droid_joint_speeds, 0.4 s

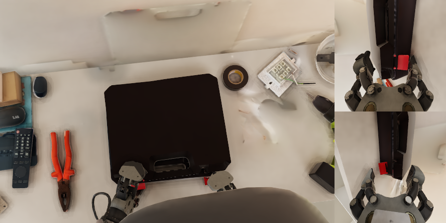R joints 68 39 -137 -119 -150 13 28, 226 -101 58, 79 45 -42, 47 -1 88, 93. L joints 32 -48 41 -112 126 40 -59, 270 83 50, 77 -48 -41, -47 1 -88, 95. Camera 189 20 1020, 24 -3 -97, -11 -99 0

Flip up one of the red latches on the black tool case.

[0.11, 0.05, 0.02, 0.09, 0.08, -0.04, -0.09, 0.22, -0.01, 0.10, 0.01, -0.20, 0.12, -0.09, -0.10, 0.21]
